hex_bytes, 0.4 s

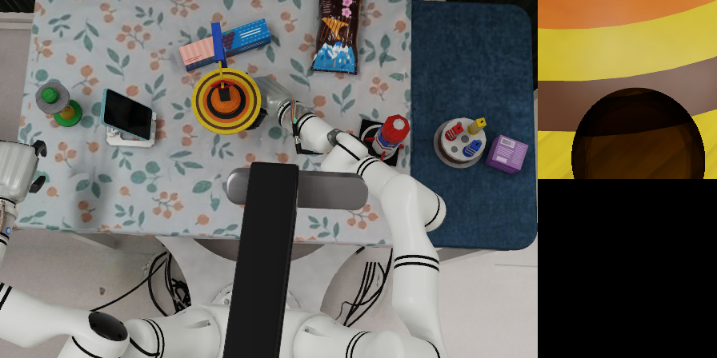R -68 1384 414, -59 71 -38, -48 7 87, 41, tips -4 70 131, -2 132 137, -12 91 82, -30 90 78, -49 95 76. L -447 1266 278, 30 93 21, 11 -26 96, 37, tips 16 67 134, 18 126 141, 22 87 83, 39 88 76, 57 95 71. Camera 1449, 0 98 20, 100 0 0

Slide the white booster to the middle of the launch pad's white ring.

73769575F75681F8868B980080080080080080080080080080080080080080080080080080080080080099D800800800800800800800800800800800800800800800
